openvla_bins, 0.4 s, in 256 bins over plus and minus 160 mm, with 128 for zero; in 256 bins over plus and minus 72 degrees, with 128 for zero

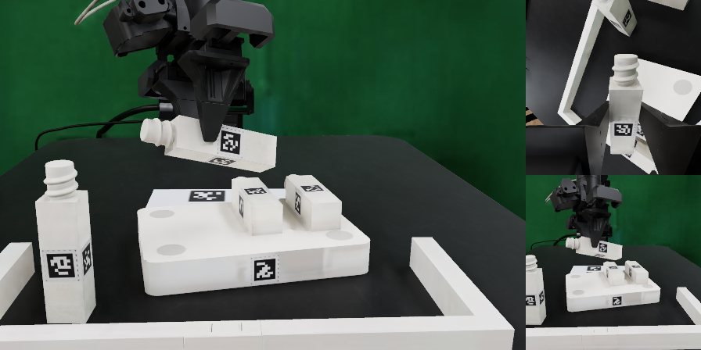R -54 -38 525, 7 98 -18, -49 19 85, 26. Camera 230, 1 -96 -26

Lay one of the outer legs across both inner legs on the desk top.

171 146 147 162 153 125 46
